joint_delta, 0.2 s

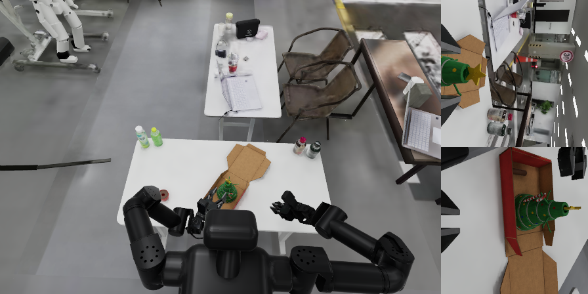R joints -63 -91 99 -128 -56 15 11, 343 -245 157, 41 58 -71, 82 -58 0, 15. L joints -71 30 -144 -101 53 -55 66, 404 29 169, 86 -50 -10, -49 -87 9, 50. Camera -103 28 1376, 55 1 -84, 3 -100 1

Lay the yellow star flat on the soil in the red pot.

R500500500500500500500501 L519497511559462493477506
